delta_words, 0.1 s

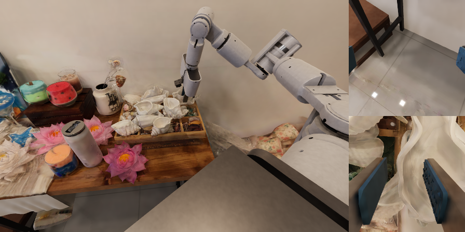R 49 413 603, -9 96 26, -14 -27 95, 32. L -637 773 102, -45 67 58, 79 0 61, 94. Base. Head -38 42. Camera 510, 0 67 75, 100 0 0

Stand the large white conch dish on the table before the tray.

R down 3 away 1 close 5 L right 0
